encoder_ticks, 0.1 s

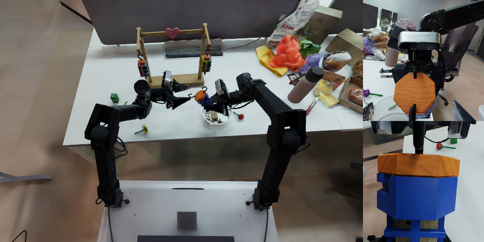R joints 6 113 87 -51 -70 -62, 379 -89 158, -5 94 -34, 97 -3 -24, 38. L joints -19 118 68 66 71 -27, 397 0 221, 0 -100 10, -97 2 25, 71. Camera -95 13 865, 48 2 -87, 1 -100 -1
2116,3330,3040,1472,1251,1337,38,1835,3388,2820,2795,2857,1738,71

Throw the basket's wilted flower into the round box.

2116,3330,3040,1472,1251,1337,0,1835,3391,2818,2795,2857,1743,71
